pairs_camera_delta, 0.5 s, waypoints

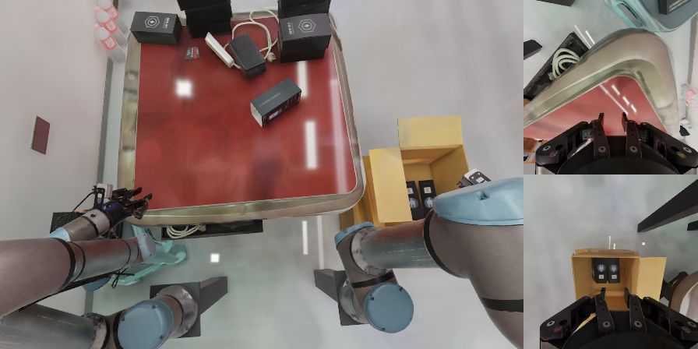R 659 82 939, 3 5 100, -100 5 3, 40. L -411 67 978, 39 -40 83, -85 -50 16, 40. Camera 1008, -4 -28 -96

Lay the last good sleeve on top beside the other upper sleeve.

R: position x=+0 y=+0 z=+0 rotation rx=+0.0 ry=+0.0 rz=+0.0 grip=-1 | L: position x=+167 y=-117 z=+5 rotation rx=+1.5 ry=+2.6 rz=+12.9 grip=+1
